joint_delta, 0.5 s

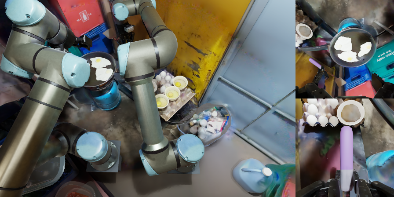R joints 106 -42 50 -83 -93 -26, 664 117 411, -26 -12 -96, -67 73 9, 25. L joints 70 -130 114 -102 -80 -21, 356 264 714, 48 1 -88, -6 100 -2, 87. Camera -165 -46 1232, 48 3 -88, 2 -100 -2

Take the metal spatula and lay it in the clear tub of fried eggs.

R551399526576536632475 L370407644556556212473
